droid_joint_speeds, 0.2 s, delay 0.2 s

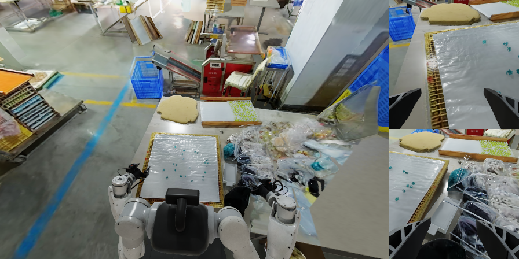R joints -142 -61 163 -133 35 50 54, 269 -398 284, 75 24 -62, 30 -95 -1, 56. L joints 113 -80 -127 -132 9 50 -56, 356 328 184, 79 -19 -58, -24 -97 0, 80. Camera -109 -45 1216, 63 3 -78, 7 -100 2

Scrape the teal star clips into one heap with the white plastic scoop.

[-0.08, 0.72, -1.06, -0.21, 2.23, 0.02, -2.90, 0.30, -0.09, 0.33, -0.31, 0.33, -0.15, -0.05, -0.25, 0.00]
